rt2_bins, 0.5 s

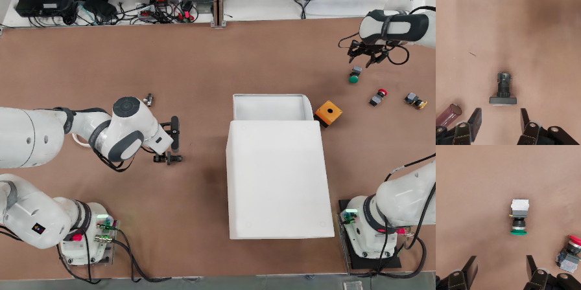R 602 -577 141, 1 -1 -100, -38 -92 1, 62. L 241 228 104, 0 -10 -100, -100 -5 0, 50. Camera -95 12 1038, 36 1 -93, -2 -100 -2

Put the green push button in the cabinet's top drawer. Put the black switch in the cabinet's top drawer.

0 139 108 120 129 127 124 67 128 128 127 128 128 128 105
